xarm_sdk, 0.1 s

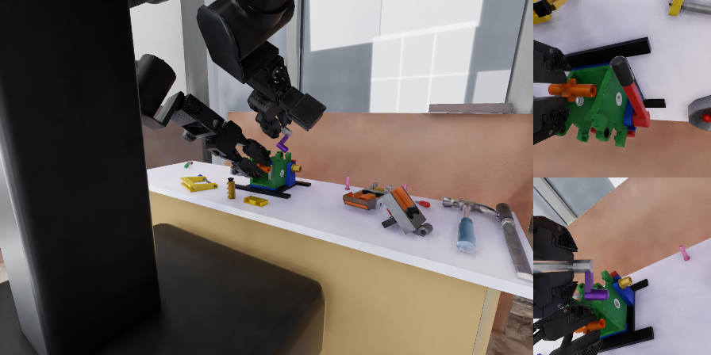R 237 -84 184, 81 31 -49, -58 40 -71, 13. L 225 -33 74, 73 -32 -61, 63 -5 77, 16. Camera -368 -459 231, 80 55 -25, 57 -82 0
right.set_servo_cartesian([237.1, -84.3, 184.2, -125.0, 30.4, -88.7])
right.set_gripper_position(130)
left.set_servo_cartesian([225.0, -33.0, 74.4, 128.3, 9.6, 73.8])
left.set_gripper_position(161)

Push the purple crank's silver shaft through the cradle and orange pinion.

right.set_servo_cartesian([237.1, -84.5, 184.0, -125.0, 30.4, -88.7])
right.set_gripper_position(0)
left.set_servo_cartesian([228.0, -32.4, 72.4, 128.5, 9.8, 74.0])
left.set_gripper_position(0)
